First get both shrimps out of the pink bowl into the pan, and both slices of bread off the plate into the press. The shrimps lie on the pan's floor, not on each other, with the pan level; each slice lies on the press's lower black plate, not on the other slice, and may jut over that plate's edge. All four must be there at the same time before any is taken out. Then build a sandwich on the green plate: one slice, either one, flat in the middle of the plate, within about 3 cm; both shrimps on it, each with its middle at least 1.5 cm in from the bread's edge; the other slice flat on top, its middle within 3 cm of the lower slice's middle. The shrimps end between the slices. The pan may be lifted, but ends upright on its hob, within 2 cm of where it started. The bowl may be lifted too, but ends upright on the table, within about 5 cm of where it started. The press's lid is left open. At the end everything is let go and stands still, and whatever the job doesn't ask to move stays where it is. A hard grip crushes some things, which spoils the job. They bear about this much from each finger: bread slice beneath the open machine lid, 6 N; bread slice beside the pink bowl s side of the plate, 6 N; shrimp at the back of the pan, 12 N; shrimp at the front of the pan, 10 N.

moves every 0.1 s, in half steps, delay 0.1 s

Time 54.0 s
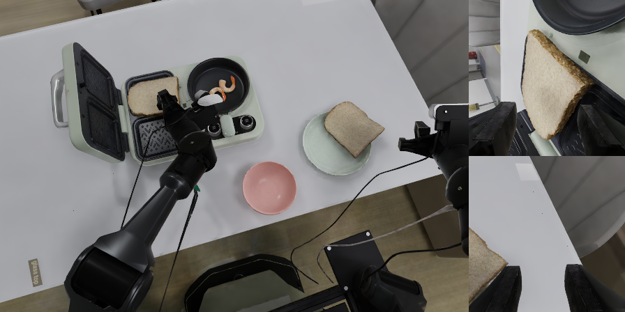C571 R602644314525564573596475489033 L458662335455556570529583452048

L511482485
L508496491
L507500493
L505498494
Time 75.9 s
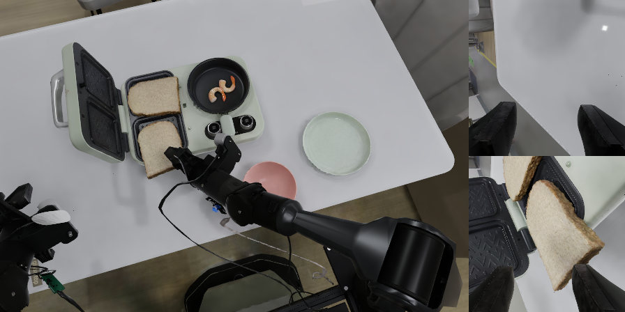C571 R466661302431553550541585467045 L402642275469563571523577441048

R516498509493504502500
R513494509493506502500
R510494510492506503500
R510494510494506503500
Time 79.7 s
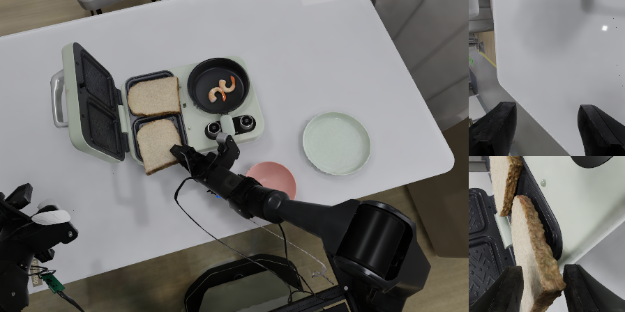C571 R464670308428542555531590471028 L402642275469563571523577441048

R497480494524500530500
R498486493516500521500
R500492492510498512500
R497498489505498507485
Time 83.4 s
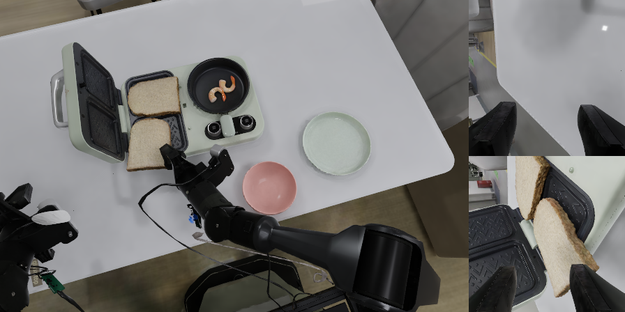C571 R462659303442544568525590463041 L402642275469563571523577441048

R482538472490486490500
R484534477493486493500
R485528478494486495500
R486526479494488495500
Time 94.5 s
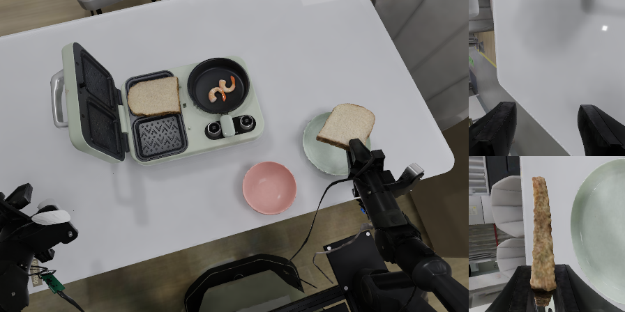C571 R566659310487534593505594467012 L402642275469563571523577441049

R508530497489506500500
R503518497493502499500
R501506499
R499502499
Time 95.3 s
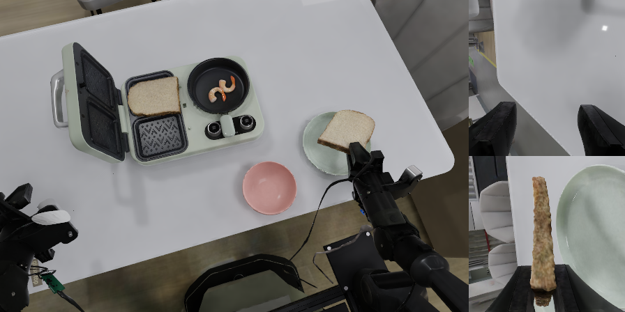C571 R567663310490539592504592461012 L402642275469563571523577441049

R497520506
R495542512
R495546514
R498538514507502501500
R500522511507502501500
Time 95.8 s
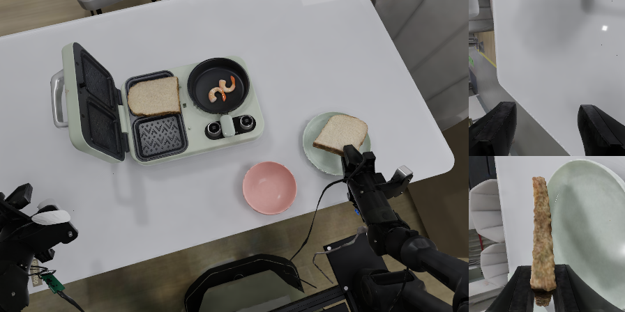C571 R566671311489542590505591458012 L402642275469563571523577441049

R503512506507502501500
R503502506501502501513
R502498504497502500513
R500500506487502499518
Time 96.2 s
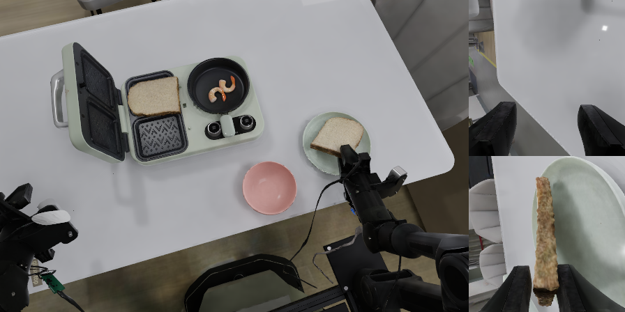C571 R566675311489542590505591458020 L402642275469563571523577441049

R500500508483502498512
R502500507480502498506
R503500503480502498500
R505496488486502498514
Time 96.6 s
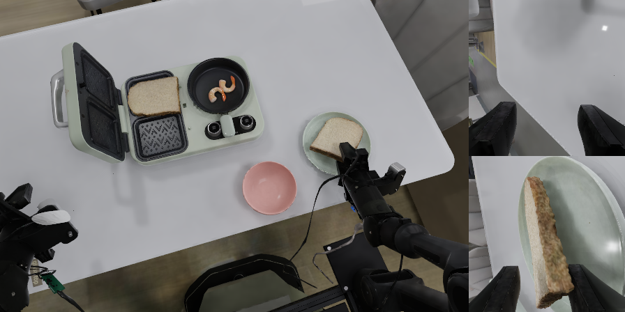C571 R566677312490552585506585448035 L402642275469563571523577441049

R505492474490500499513
R506482464496500499506
R507480460
R507484460
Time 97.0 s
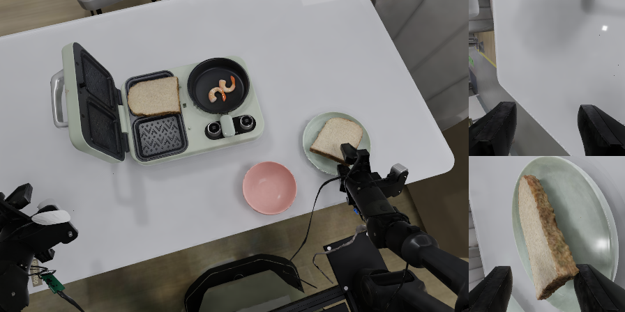C571 R566676308490557582506582444048 L402642275469563571523577441049

R506490473
R506478476
R506464473
R505472477
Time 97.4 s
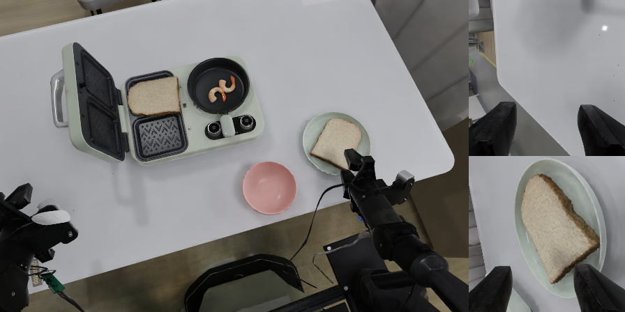C571 R567672303490556582507583444048 L402642275469563571523577441049

R504486490
R503494500
R503492503
R502492504
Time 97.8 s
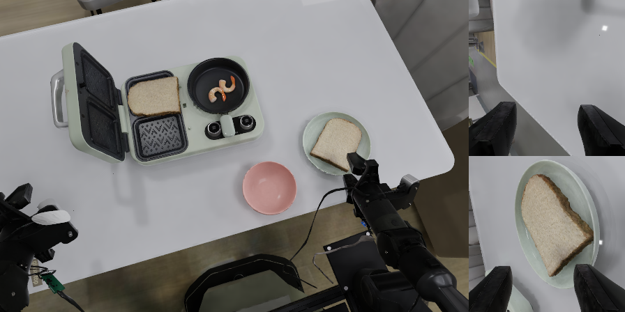C571 R567670301490558581507582443048 L402642275469563571523577441049

R502492504
R501496501
hold
hold
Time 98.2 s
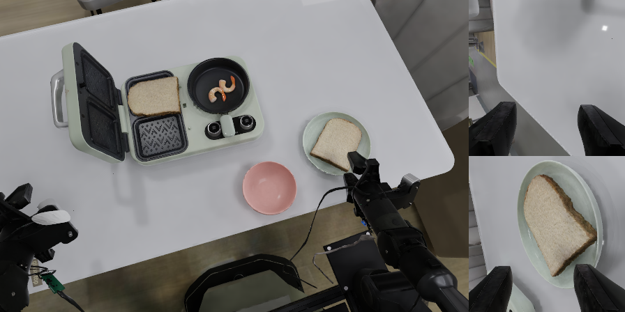C571 R567670301490557581506582443048 L402642275469563571523577441049

hold
hold
R482484519500488492500
R462470538499476483500
R463474534499478483500
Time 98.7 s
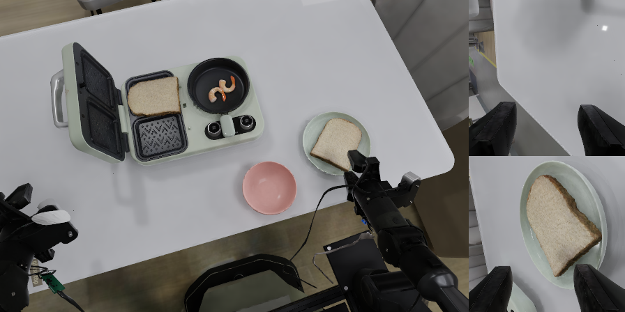C571 R566668303489557581509582444048 L402642275469563571523577441049

R457478534498474479500
R452478537495470476500
R460484531496476480500
R454482531496474480500
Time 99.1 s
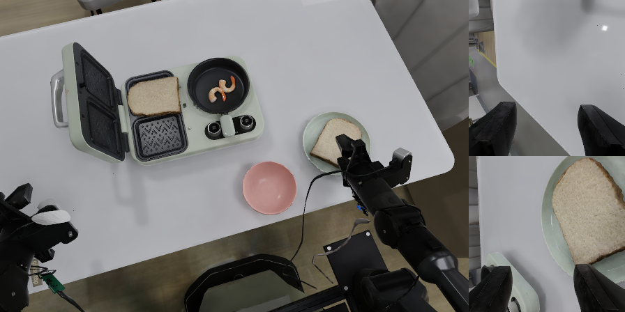C571 R559662310483558580526580446048 L402642275469563571523577441049

R446480535498468476500
R456484527496476480500
R452482529498472479500
R445480530496468475500
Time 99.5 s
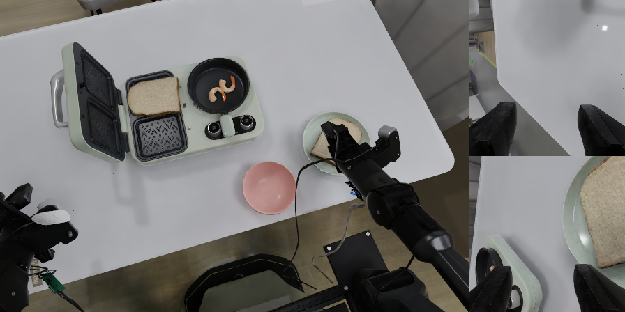C571 R551658316478562576543576451048 L402642275469563571523577441049

R456486521498474479500
R451484523499472477500
R441484525498468476500
R430480531499464472500
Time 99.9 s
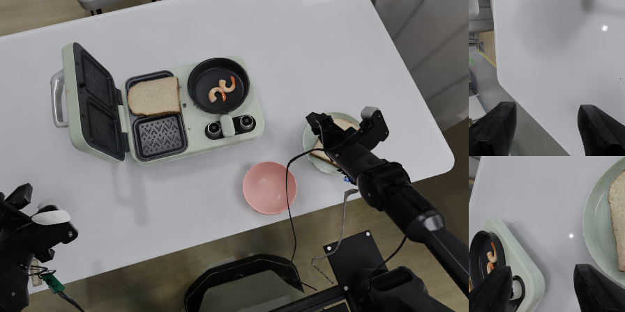C571 R544656321474565571557570457048 L402642275469563571523577441049

R426478530499460469500
R425482528499462469500
R423484527499462466500
R423486527497466465500
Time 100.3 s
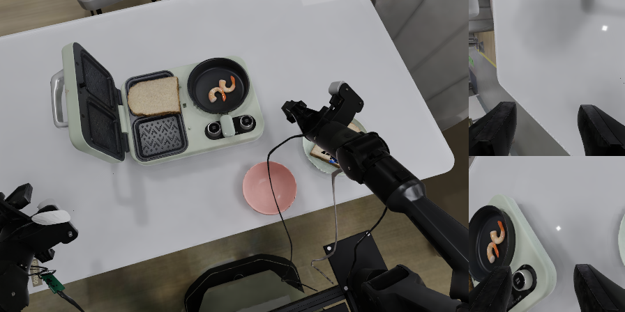C571 R531653327470571564575559471048 L402642275469563571523577441049

R426486527497468465500
R429490527499474463500
R430492528499480463500
R433492528500488465500
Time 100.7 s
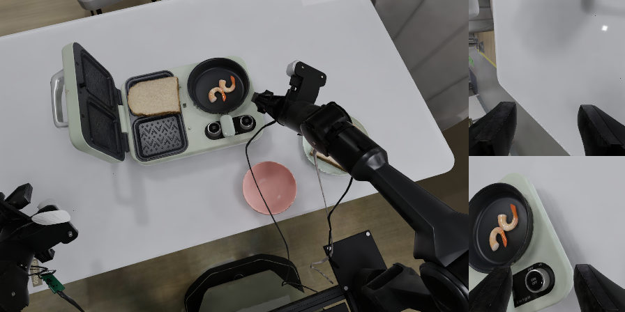C571 R517653333473578557589542485048 L402642275469563571523577441049

R439492528502494466500
R443490523505500469500
R450488522507504469500
R474482511506506479500
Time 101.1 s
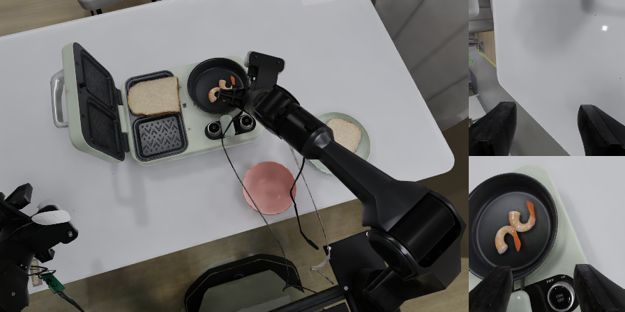C571 R504657339485582555596525490048 L402642275469563571523577441049

R480476506509508478500
R483472506511508480500
R488468508512510481500
R496466502511508485500
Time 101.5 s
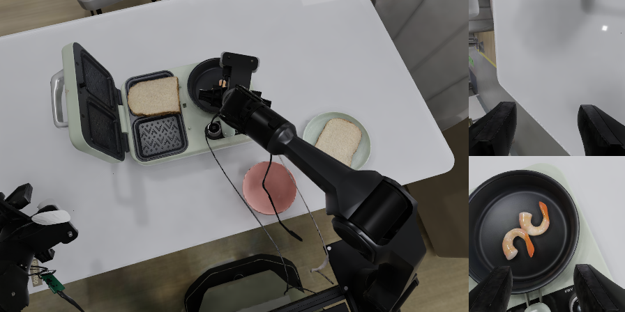C571 R496661341495583556599513490048 L402642275469563571523577441049

R503462500512508487500
R504458501512508487500
R507456501512510487500
R507454501512510487500
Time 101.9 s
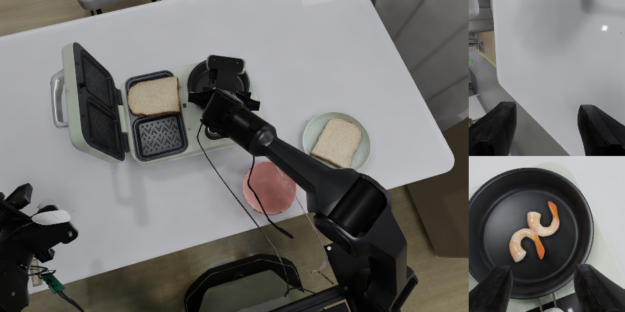C571 R493662342499582558599508489048 L402642275469563571523577441049

R508454500514510488500
R510452501514508488500
R513450501514508488500
R520446499512508490500
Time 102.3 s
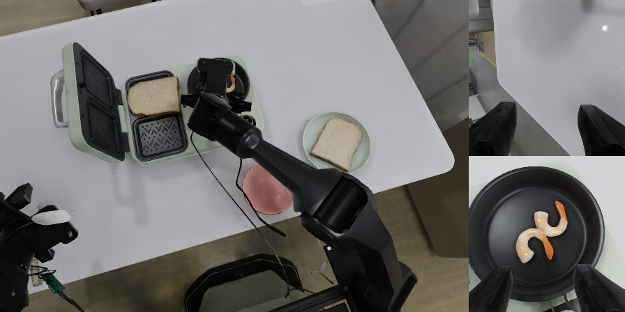C571 R489664342504580559599503489048 L402642275469563571523577441049

R525444499511508494500
R528444499510508495500
R528442499510508495500
R528442499510508495500
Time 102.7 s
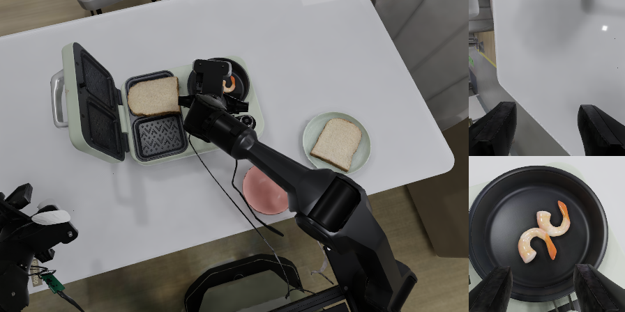C571 R489664342506580560599501489048 L402642275469563571523577441049

R523448499510506498500
R514458499508504500500
R508478500
R504496498
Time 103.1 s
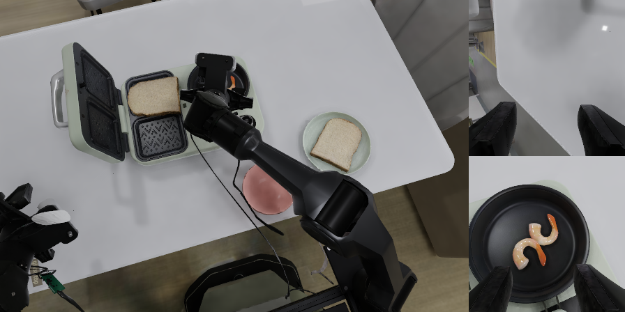C571 R492657343508577563599501486048 L402642275469563571523577441049

R501504499
R500506500
R500506500
R500504500
R500504500
R500504500
R500504500
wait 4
R501516520
R504530539500502500500
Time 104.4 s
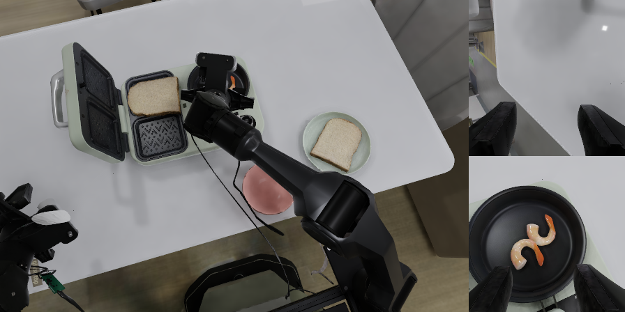C571 R492657342509577563599500486048 L402642275469563571523577441049

R502540554
R508542565501502501500
R508538568
R505536565503502503500
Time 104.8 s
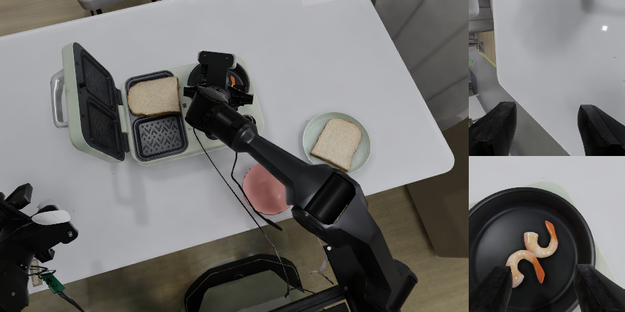C571 R493665349511577563599499484048 L402642275469563571523577441049

R504534558
R503534552
R503532541
R501528534
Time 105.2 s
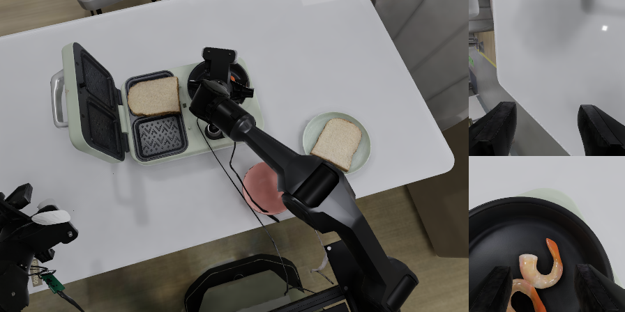C571 R494674358513577562599497483048 L402642275469563571523577441049

R498522526
R497516524503500506500
R498506520503502506500
R501508517
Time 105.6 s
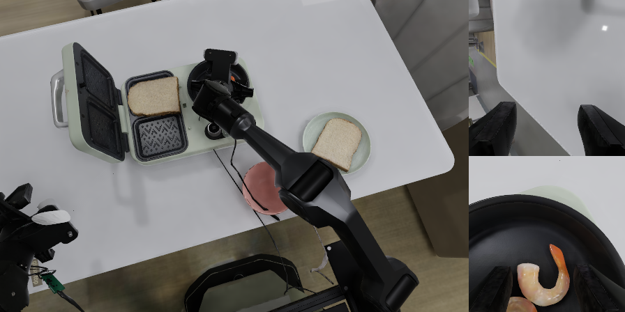C571 R494677360512577563599498484048 L402642275469563571523577441049

R505508513
R507508510
R509506508499502501490
R507506507499500501490
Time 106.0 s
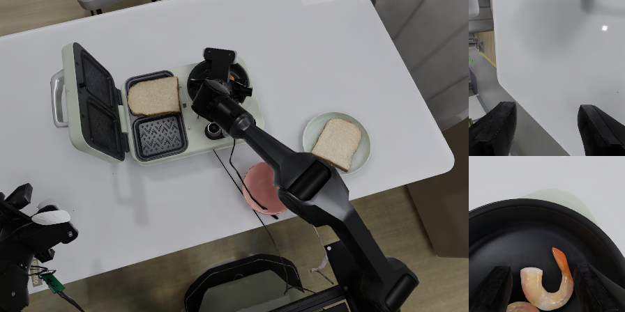C571 R493677361511576564599500484044 L402642275469563571523577441049

R507500504499502501494
R507494501
R507480495
R507464490
R507466490
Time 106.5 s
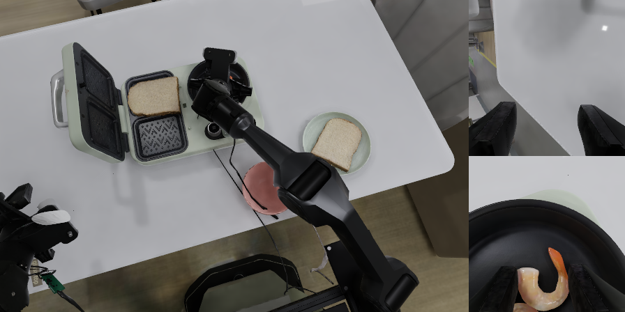C571 R493677361511576563599499483039 L402642275469563571523577441049

R504468493
R498468496
R497468497
R496470499
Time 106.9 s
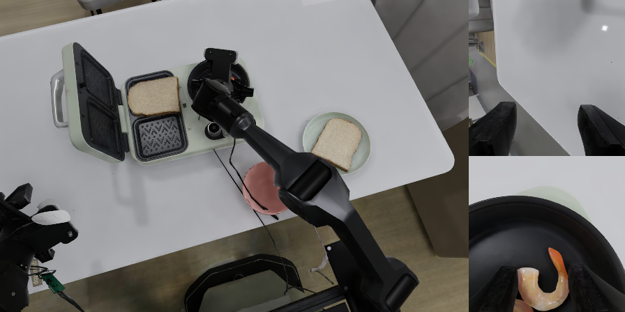C571 R495677360513577562598498482039 L402642275469563571523577441049

R497476497
R497486500
R497492500
hold
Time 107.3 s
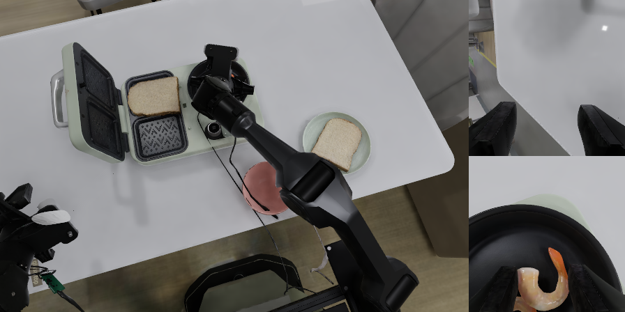C571 R494674360512577563598499482039 L402642275469563571523577441049

hold
hold
R521480489492486500500
R544462479483474501500
R560450477480464501500
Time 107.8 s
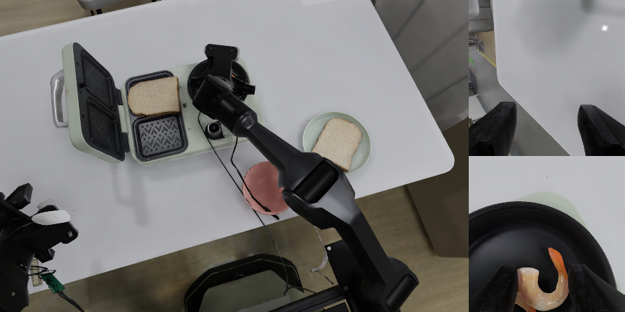C571 R496672358510579560599498486039 L402642275469563571523577441049

R566448482482460502500
R562458481485456502500
R556468478486454501500
R553474475490452502500
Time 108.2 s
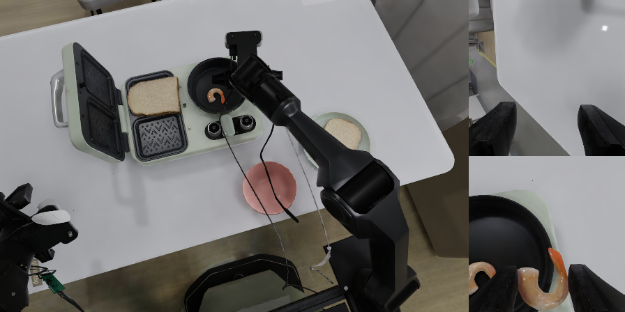C571 R507661354497585552600498508039 L402642275469563571523577441049

R550478476494452503500
R553482475499452504500
R554486477502454507500
R559494475505458510500
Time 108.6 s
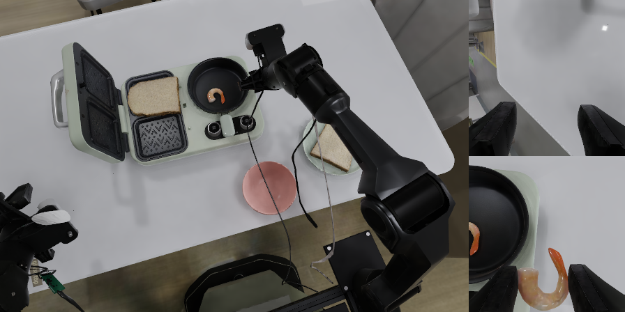C571 R519654348485587547594498535039 L402642275469563571523577441049

R560502477508462512500
R536508487506474514500
R535516489508482515500
R543524486508484515500
